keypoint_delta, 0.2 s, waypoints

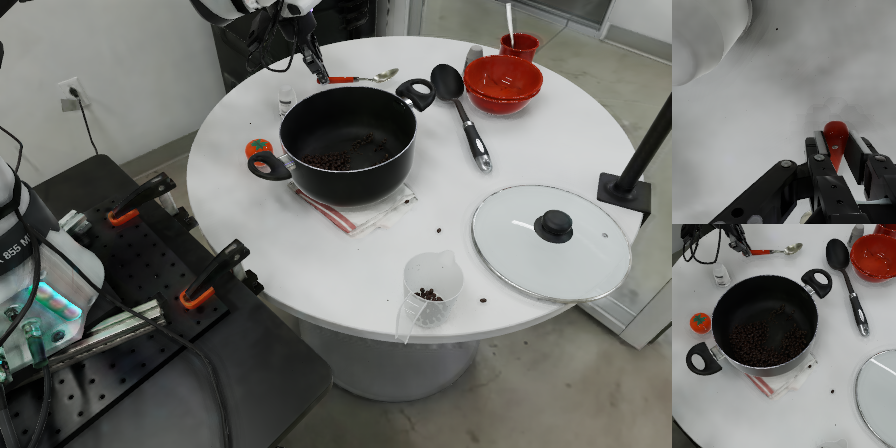R -52 548 937, 35 94 -4, -4 5 100, 16. Camera 589, -3 75 66, 100 4 0

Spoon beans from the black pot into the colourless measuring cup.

R506519506500501517502499485
